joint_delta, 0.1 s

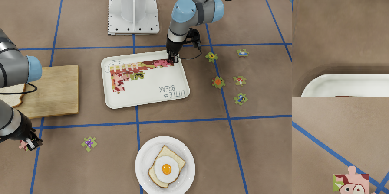R joints 59 -53 77 -87 125 96, 666 -367 126, -1 -3 -100, -82 -57 3, 45. L joints -20 -114 -104 -96 -103 -174, 303 163 17, 0 0 -100, 99 11 0, 0. Camera 852 -40 828, -41 8 -91, 8 100 5

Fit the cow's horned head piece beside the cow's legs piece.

R413537510494451654490 L499501501502500501500
